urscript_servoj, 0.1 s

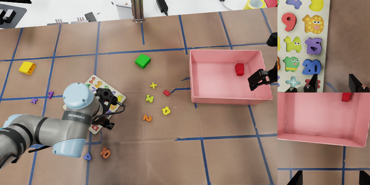R joints 67 -101 114 -104 -90 -23, 427 -410 251, 0 0 -100, 0 -100 0, 87. L joints -100 -97 -131 -42 90 24, 385 169 53, 0 0 -100, -57 -82 0, 53. Camera 186 -21 808, 41 4 -91, -4 -100 -6
servoj([1.1730, -1.7554, 1.9849, -1.8115, -1.5747, -0.3990]) # right
rq_move(0) # right
servoj([-1.7528, -1.6972, -2.2815, -0.7321, 1.5768, 0.4190]) # left
rq_move(100) # left

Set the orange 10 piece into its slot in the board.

servoj([-1.8288, -1.5069, -2.4672, -0.7372, 1.5763, 0.1952]) # left
rq_move(96) # left
